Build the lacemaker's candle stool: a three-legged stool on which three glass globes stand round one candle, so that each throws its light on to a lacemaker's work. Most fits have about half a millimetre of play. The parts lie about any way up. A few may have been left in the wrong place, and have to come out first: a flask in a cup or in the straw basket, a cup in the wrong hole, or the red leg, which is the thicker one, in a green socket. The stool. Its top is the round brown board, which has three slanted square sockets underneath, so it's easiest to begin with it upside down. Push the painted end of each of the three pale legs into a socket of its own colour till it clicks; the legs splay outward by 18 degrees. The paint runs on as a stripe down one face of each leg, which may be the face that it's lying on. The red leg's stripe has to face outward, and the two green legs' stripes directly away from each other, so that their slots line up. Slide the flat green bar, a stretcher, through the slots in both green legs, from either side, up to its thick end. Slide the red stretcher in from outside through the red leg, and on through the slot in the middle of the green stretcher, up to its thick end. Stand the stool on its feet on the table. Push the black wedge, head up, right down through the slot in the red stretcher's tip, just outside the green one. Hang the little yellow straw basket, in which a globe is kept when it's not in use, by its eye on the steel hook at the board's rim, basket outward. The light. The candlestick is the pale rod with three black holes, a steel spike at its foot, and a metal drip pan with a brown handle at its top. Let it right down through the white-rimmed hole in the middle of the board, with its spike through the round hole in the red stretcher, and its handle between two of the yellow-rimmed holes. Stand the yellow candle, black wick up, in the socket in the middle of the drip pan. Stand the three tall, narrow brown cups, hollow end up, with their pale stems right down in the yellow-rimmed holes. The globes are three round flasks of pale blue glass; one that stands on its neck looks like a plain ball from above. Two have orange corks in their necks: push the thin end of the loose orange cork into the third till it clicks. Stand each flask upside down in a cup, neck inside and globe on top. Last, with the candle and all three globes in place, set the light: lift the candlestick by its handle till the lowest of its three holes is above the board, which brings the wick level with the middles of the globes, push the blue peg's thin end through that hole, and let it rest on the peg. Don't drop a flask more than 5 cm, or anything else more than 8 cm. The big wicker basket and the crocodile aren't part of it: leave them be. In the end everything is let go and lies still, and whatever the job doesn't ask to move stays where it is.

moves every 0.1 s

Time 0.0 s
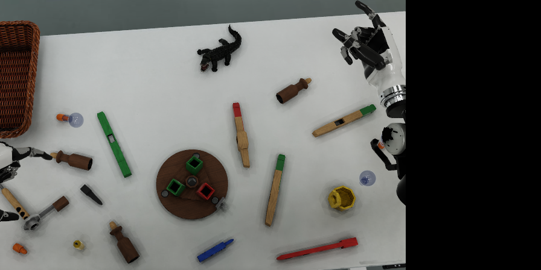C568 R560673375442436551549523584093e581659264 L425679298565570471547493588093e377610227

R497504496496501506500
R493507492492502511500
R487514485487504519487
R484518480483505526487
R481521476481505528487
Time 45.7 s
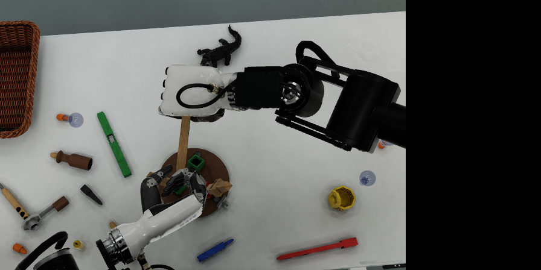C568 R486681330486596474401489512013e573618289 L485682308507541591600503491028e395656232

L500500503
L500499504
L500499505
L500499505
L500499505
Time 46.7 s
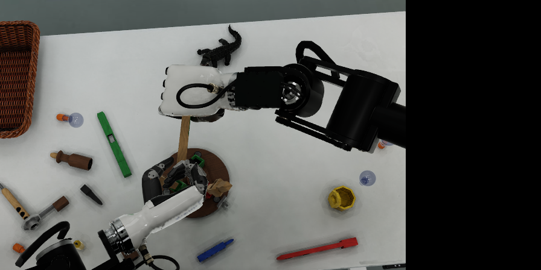C568 R486681330486596474401489512013e573618289 L485683311507541591600503491020e397657234

L501500503500500500489
L501500502499500500495
L500500502499500500489
L499500501500500500491
L499500501500499500491
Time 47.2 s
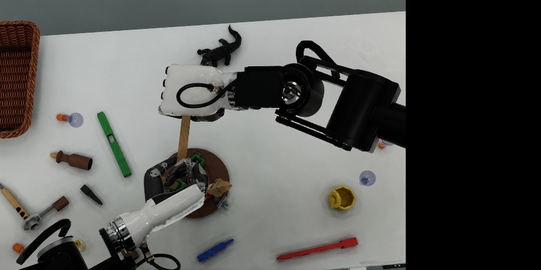C568 R486681330486596474401489512013e573618289 L486683312508542591599503490013e397657234

L499500501500499500491
hold
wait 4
R500500499500500500514
R501500499500500500512
R501500499500500500519
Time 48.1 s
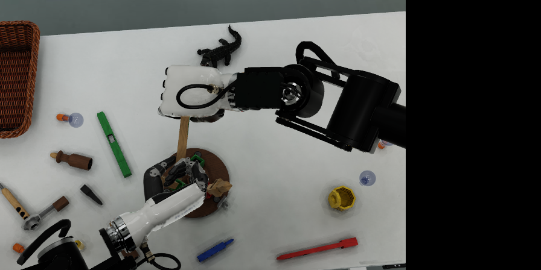C568 R486681330486596474401489512020e573618289 L486683312507542591600503491013e397657234

R502500500500500500517
R502498500500500500509
R503497500
R503489498
R504481496
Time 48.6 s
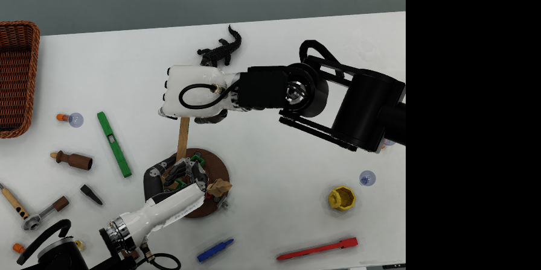C568 R487678329487595473401489511029e576617288 L486683312507542591600503491012e397657234

R514481495
R526486495
R544501498 L500499500
R555512499 L500499500501500501491
R563521499 L501493501506500506491
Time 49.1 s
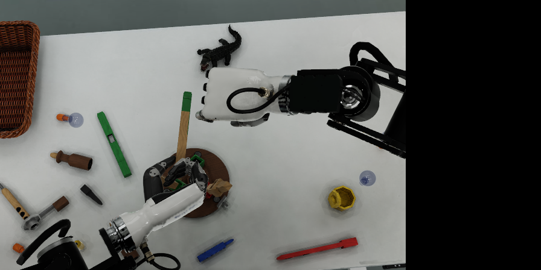C568 R506677326486596474401488510029e589614282 L485682312506540592599505491012e397657235

R564521499 L502487503511500511491
R563522499 L503481505517500516491
R562522499 L503477506522500521491
R549517499 L504476507524500522491
R537513500 L505477508525500521491
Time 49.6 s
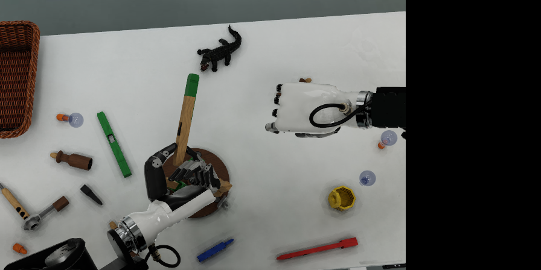C568 R533686325486596474401488511029e603615272 L486674315497505600591542501012e397655240

R518506500 L505480508525501520491
R507503501 L504482507525502520491
L502486508526502520491
L502487509527502520491
L502490509527502519491
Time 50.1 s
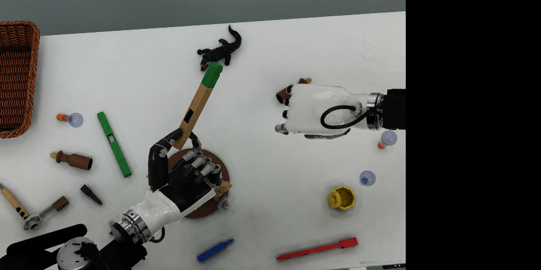C568 R536687325486596474401489512029e604615271 L488666318509457590569567526012e399653246

Re498493502 L503490508527503518491
Re498493503 L502493508526504519491
R500499502 L502493509527505519491
L501495509527506518491
L501497509527507518491
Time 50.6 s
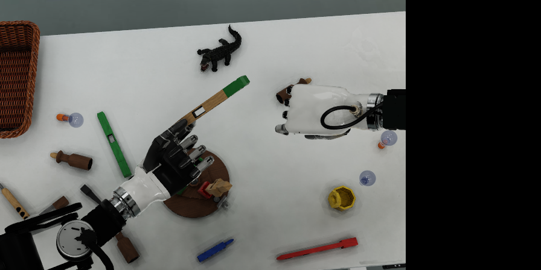C568 R536687325486596474401489511030e603613272 L489663322537426557549567555012e400649252

L502498509527508518491
L502498509527509518491
L502500509526510518491
Re498494502 L502501509526511519491
Re498493502 L503503509525511519491
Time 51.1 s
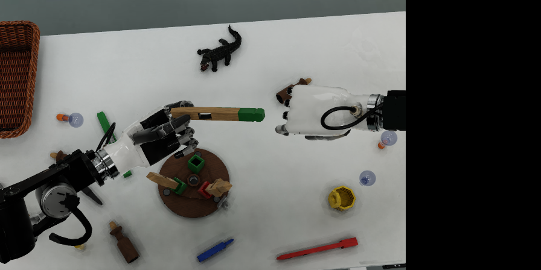C568 R536687324486595474401489512030e603612272 L490664325570429509541550576012e403644261

R500498501 L503503510525512519491
L503504509524513519491
L504504510524513520491
L504506509523513520491
L505505510522513520491
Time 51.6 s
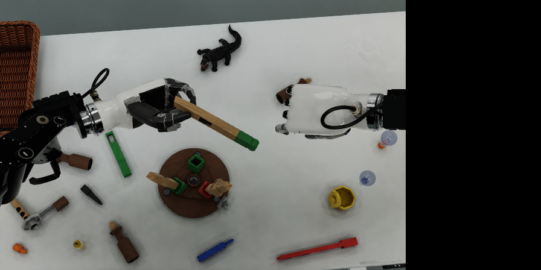C568 R536687325486596474401489512030e602611272 L490669329587465466545531584012e412637271

L505508509521514522491
L506507509521514523491
Re497494502 L506508509520514523491
Re497493503 L507510508520514523491
L508512508519513525491
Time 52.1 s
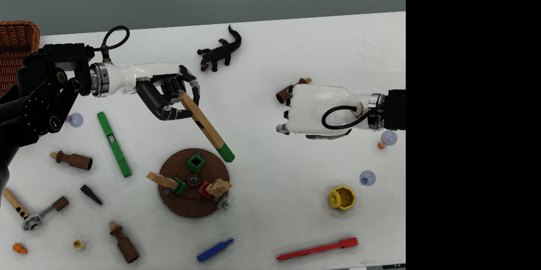C568 R536687325486596474401489512030e602610273 L491677333578521441554524581012e425628279

L507513508518512526491
L506515508517511526491
L507519506516511527491
L508521503513509524491
L508522500510507519491
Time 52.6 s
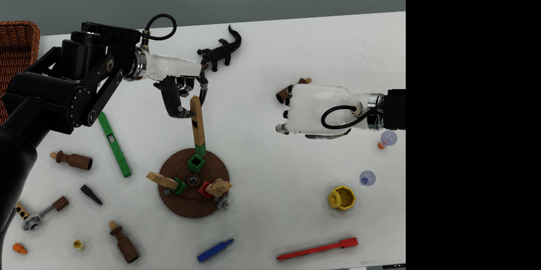C568 R536687325486596474401489512030e602610273 L492688337546568443555528579012e433619282

L505519497506505511491e506503500
L504514495503503505491e501507499
L500510496
Re498496502 L500504497
Re498496502
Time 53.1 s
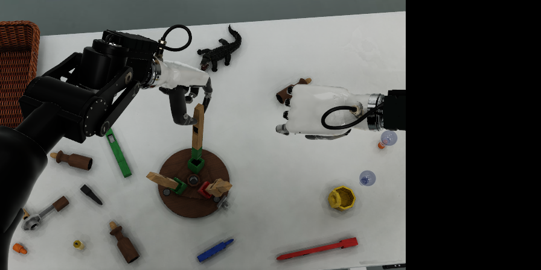C568 R536687325486596474401489512030e601609273 L493693336539574445556528578012e435620282

hold
hold
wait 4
L500500500499501499491
L500501500499502499491
L499505499
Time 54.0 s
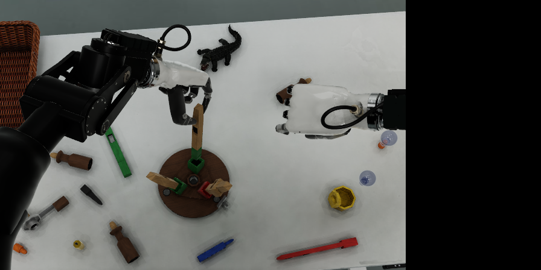C568 R536687325486596474401489512030e601609273 L493693336539573444557528577012e436621282

L500508497499502500491
L500508497
L501508498
L500507498
L500505498
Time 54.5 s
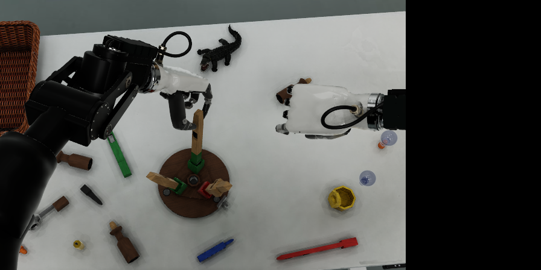C568 R536687325486596474401489512030e601609273 L493697335538573443559529576012e437623282

L500505498
L500505498
L499505498
L499505498
L499505498
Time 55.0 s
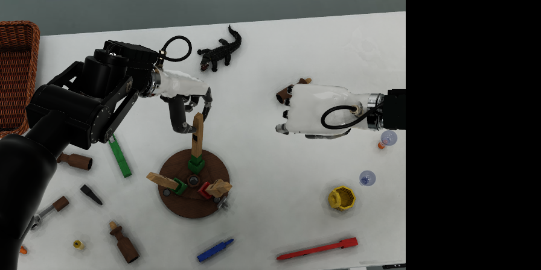C568 R536687325486596474401489512030e601609273 L492699334538573443559529576012e437624281

L500505498
L500504498
L500504498
L500504498
L500505498
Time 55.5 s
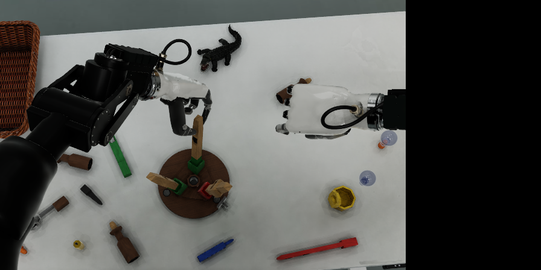C568 R536687325486596474401489512030e601609273 L492700334538573443559529576012e437625281

L500505498
L499505498e497506499
L499505498e496506498
L498505498
L499503499
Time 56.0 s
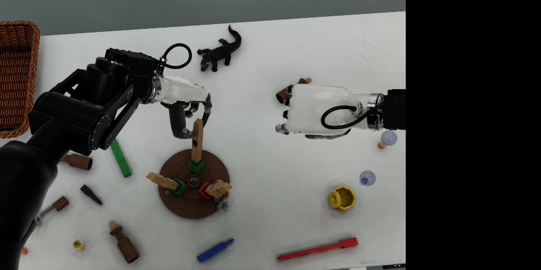C568 R536687325486596474401489512030e601609273 L492702333538573443559529576012e436627281

hold
hold
hold
L499501500500500500514
L499500500500500500510
L499500499500500500519
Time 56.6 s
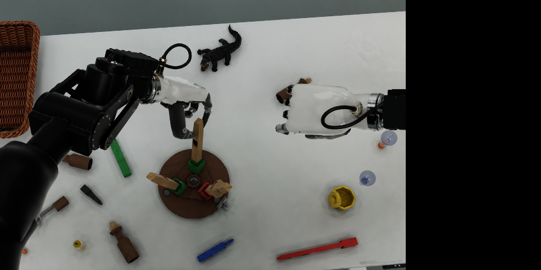C568 R536687325486596474401489512030e601609273 L492702333538573443559529576017e436627281

L499499499500500500515
L499497501500500500508
L499496502
L498488505
L498481508
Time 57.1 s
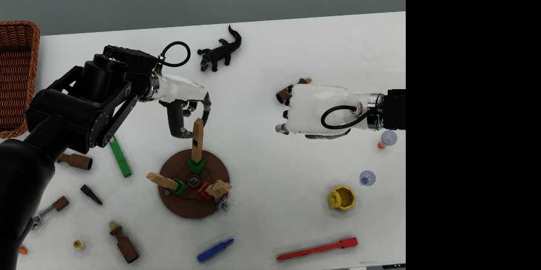C568 R536687325486596474401489512030e601609273 L491700334537573442559529575026e436626281

L498477511
L499477511
L500485507
L499494504502500500500
L497500500502500501500
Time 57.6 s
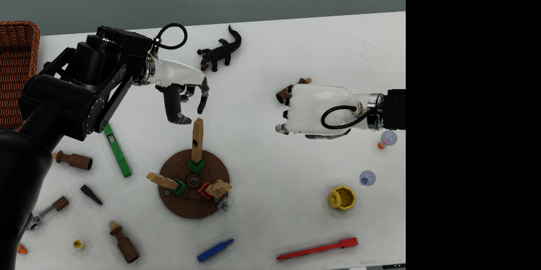C568 R536687325486596474401489512030e601609273 L490693337537574444559528576026e436623282

L496500500502500501500
L496499500501501501500
L496500500501501501500
L495501501502501502500
L494501501502501502500
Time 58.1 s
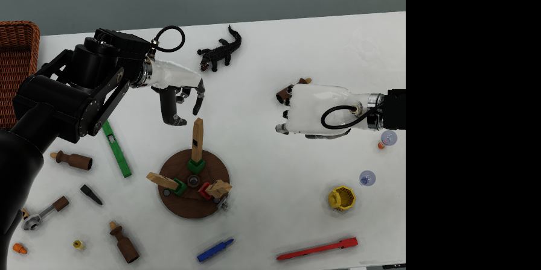C568 R536687325486596474401489512030e601609273 L488694337535576445559528576026e434621282

L495500500502500502500
L495501500503500502500
L496500500
L495500501502501501500
L495500500502501502500
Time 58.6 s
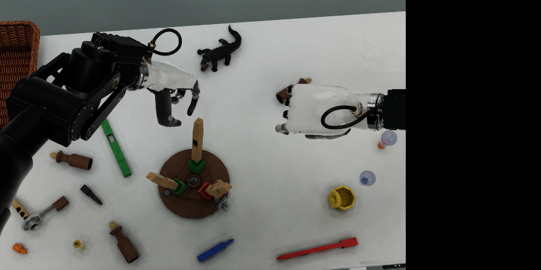C568 R536687325486596474401489512030e601609273 L486695337532579448559527576026e430620281

L495500500502501502500
L495500500502501502500
L495501500502500502500e492502498
L495501500502501502500e492503498
L493504498501501502500
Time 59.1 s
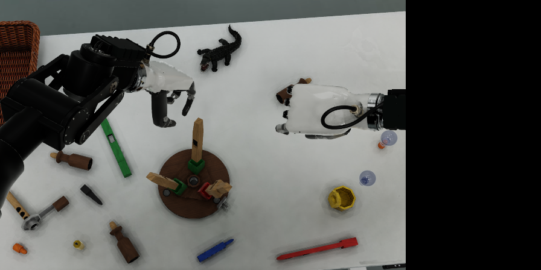C568 R536687325486596474401489512030e601609273 L483696337527582450559527576026e427620281

L494503499502501501500
L493502499503501502500
L490503498503501503500
L490504498504502503500
L489504499504502503500
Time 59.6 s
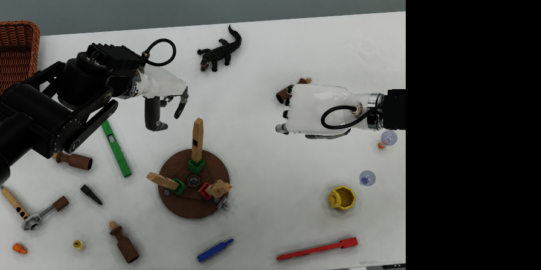C568 R536687325486596474401489512030e601609273 L479697336522586455560525576026e423619280

L489504498504502503500
L488505498505503503500
L488506498504503503500
L483509496506504504500
L480511494509506505500
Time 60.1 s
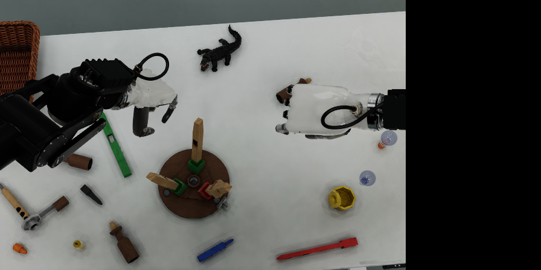C568 R536687325486596474401489512030e601609273 L472701335513592463564521574026e417619278

L474516489511509505500
L471519487513511504500
L472522482513512502500
L474524480513513501500
L478525477511513498500
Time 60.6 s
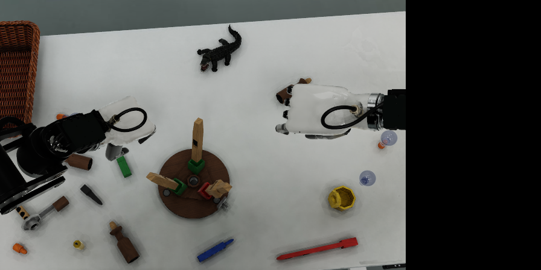C568 R536687325486596474401489512030e601609273 L460712328502599486579507560026e405620272

L481525476510513496500
L485521480507509497500
L490516484504506497500
L496508492502503498500
L496504497
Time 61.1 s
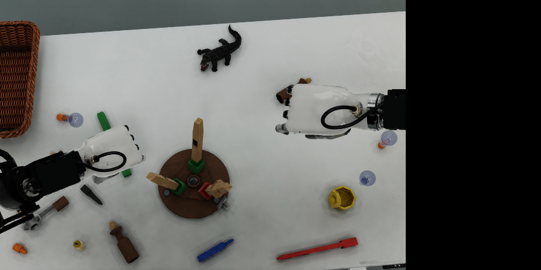C568 R536687325486596474401489512030e601609273 L455719320505600496587498549026e400625267

hold
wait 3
L499504502
L499508502
L500510501
L501507500
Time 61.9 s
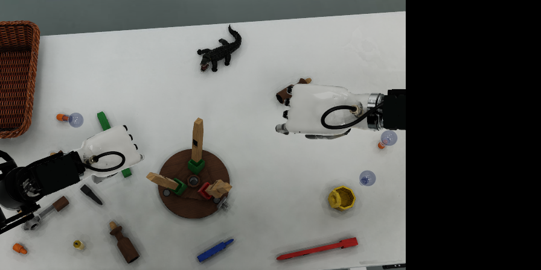C568 R536687325486596474401489512030e601609273 L454722321505600496587497550026e401627267

L501506501
L501506501
L501507501
L501507501
L500506501
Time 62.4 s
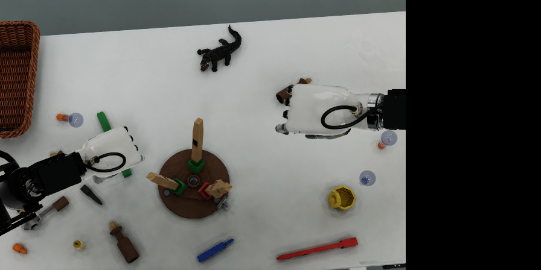C568 R536687325486596474401489512030e601609273 L453725322505600496587498549026e403630268

L501505501
L501504501
L501504501
L501503501
L501503501
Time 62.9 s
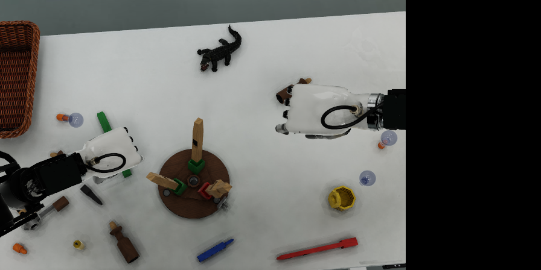C568 R536687325486596474401489512030e601609273 L453727322505600496587498549026e404632268

L501504501
L501504501
L501504501
L501503501
L501503501
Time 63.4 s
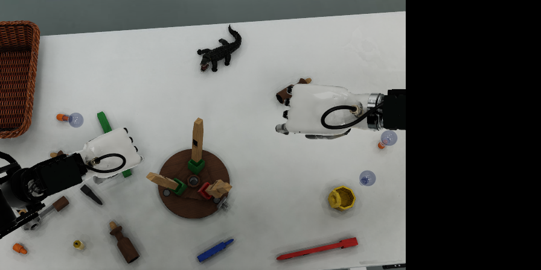C568 R536687325486596474401489512030e601609273 L453729323505600496587498549026e405633268

L502502501499500500487
L503502501500500500487
L503501501500500500489
L502501500500500500495
L501501500500500500489
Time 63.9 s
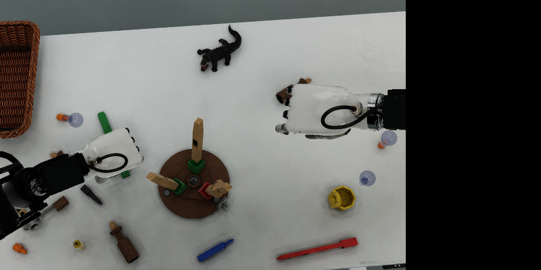C568 R536687325486596474401489512030e601609273 L453730323505600496587498549014e405634268

L501501500500500500489
L501500500500500500489
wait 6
L500493500
L500485500
L497472501497495496490
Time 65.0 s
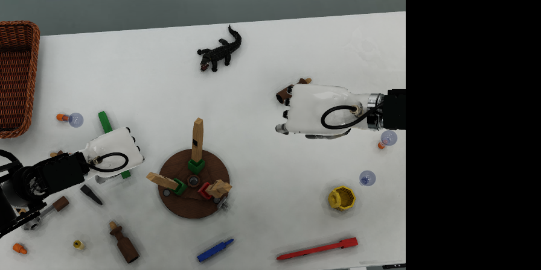C568 R536687325486596474401489512030e601609273 L454726322506600494586498550014e403631267

L495464501494491492490
L489461498490486487490
L487461496487480483490
L484464495485478482490
L486465493483478481490
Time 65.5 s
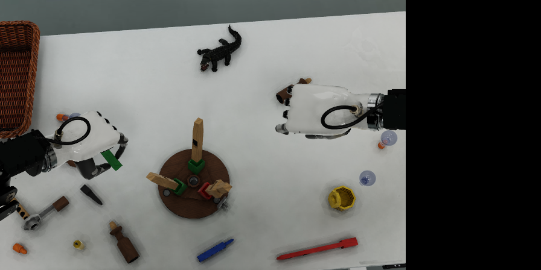C568 R536687325486596474401489512030e601609273 L451706320539590479564490576014e392622260

L487469493482479481490
Re497495502 L490471494482479481490
Re497494502 L492473494481479481490
L493474493480480481490
L494476494480481481490
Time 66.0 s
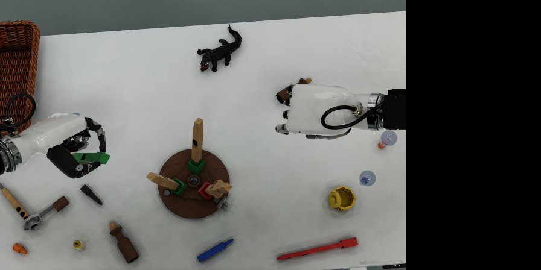C568 R536687325486596474401489512030e600607274 L449691317577558473529505595014e385618251

L495477495480481481490
L496478495479482481490
L497478495478483481490
L499480497478483481490
L500481497479483481490
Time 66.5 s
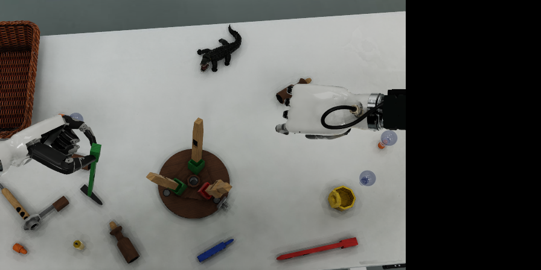C568 R536687325486596474401489512030e600607274 L449679315598516488505538592014e382615245

L501482497478484481490
L501483497478484480490
L503485498478485480490
L504487497477486480490
L505487499478485480490
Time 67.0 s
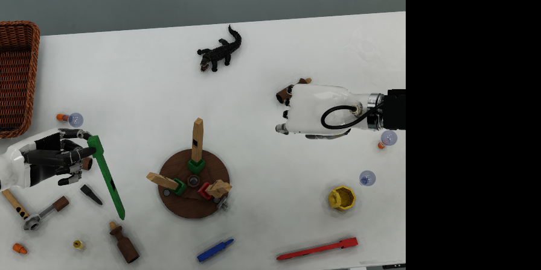C568 R536687325486596474401489512030e600607274 L452670314596478518503572569014e380614242

L505489500478486480490
L506492500477486480490
L507493501477486480490
R495498500496505501500 L508495500477487479490
R490496501493509502500 L508496501477487479490e499510496
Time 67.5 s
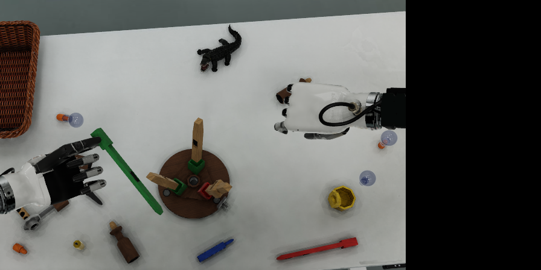C568 R535687325484594471402488518030e600607274 L455664315573459555523590537014e380616240

R482492501488515504500 L511499501477487479490e500512497
R477490501483520505500 L511505499476487478490
R474489501481522506496 L513505500477487478490
R473489501481523506500 L513506501477488478490
R473489501481522506500 L515508501477488478490
